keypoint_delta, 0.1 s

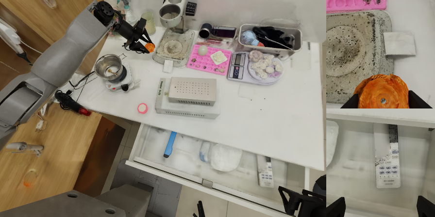R 349 571 -110, -3 90 43, 98 11 -15, 71. L -135 520 475, 66 73 -17, -32 7 -95, 47. Camera 613, -12 94 32, 99 13 0

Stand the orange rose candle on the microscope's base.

R500500500496499501505500499 L517525514511490500507491490
